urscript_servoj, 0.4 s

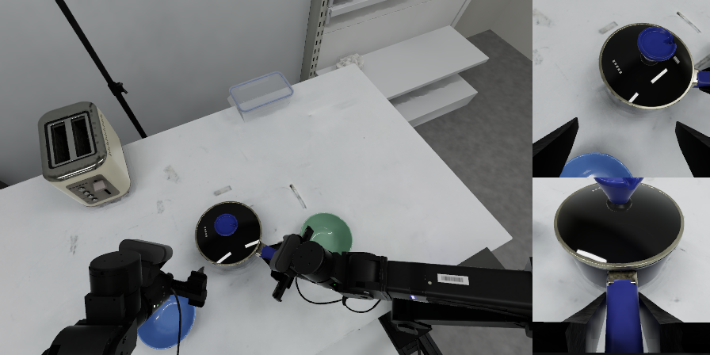R joints 49 67 38 -9 13 8, 256 -67 72, 63 45 -63, 57 -82 -2, 32. L joints -25 75 71 -49 13 7, 291 114 175, 41 -46 -79, -64 -76 11, 84. Camera 118 16 763, 42 -21 -88, -45 -90 0
servoj([0.8583, 1.1702, 0.6598, -0.1614, 0.2211, 0.1392]) # right
rq_move(163) # right
servoj([-0.4385, 1.3168, 1.2361, -0.8512, 0.2244, 0.1235]) # left
rq_move(12) # left

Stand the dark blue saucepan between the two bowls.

servoj([0.8530, 1.1783, 0.7009, -0.2172, 0.2337, 0.1433]) # right
rq_move(255) # right
servoj([-0.6017, 1.5757, 1.4986, -0.8152, 0.1800, 0.2229]) # left
